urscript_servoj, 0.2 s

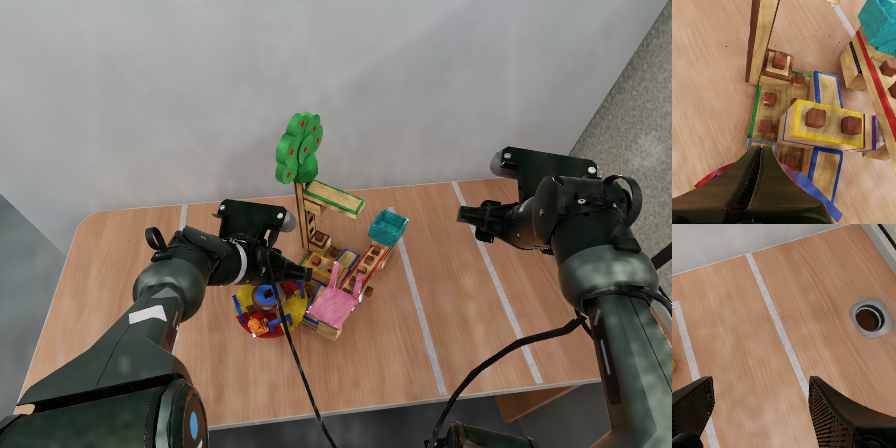R joints -19 67 -51 -4 48 4, 273 -251 197, 50 -18 -85, -35 -94 0, 59. L joints 4 83 -39 -48 37 63, 303 89 105, 42 -40 -81, -42 -88 22, 0. Camera -31 33 657, 59 -6 -80, -10 -100 0
servoj([-0.3357, 1.1654, -0.8874, -0.0614, 0.8365, 0.0662]) # right
rq_move(103) # right
servoj([0.0756, 1.4459, -0.6794, -0.8300, 0.6449, 1.0911]) # left
rq_move(255) # left

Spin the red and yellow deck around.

servoj([0.1014, 1.4610, -0.6778, -0.8587, 0.6497, 1.0223]) # left
